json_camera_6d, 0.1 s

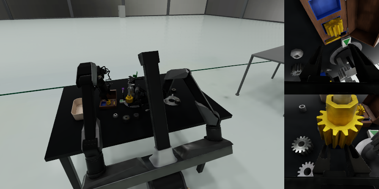R -84 64 1037, -95 27 14, -3 -54 84, 22. L -244 18 1086, 19 64 74, 18 -77 62, 51. Camera 680, 0 -85 -53
{"right": {"position": [-0.084, 0.064, 1.037], "rotation": [-0.302, -0.796, -0.524, -0.029, -0.542, 0.840], "gripper": 0.022}, "left": {"position": [-0.244, 0.018, 1.086], "rotation": [-0.964, -0.015, 0.265, 0.181, -0.767, 0.615], "gripper": 0.051}}

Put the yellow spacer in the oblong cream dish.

{"right": {"position": [-0.084, 0.064, 1.037], "rotation": [-0.300, -0.796, -0.525, -0.029, -0.543, 0.839], "gripper": 0.000}, "left": {"position": [-0.238, 0.015, 1.072], "rotation": [-0.936, -0.143, 0.323, 0.301, -0.801, 0.518], "gripper": 0.051}}
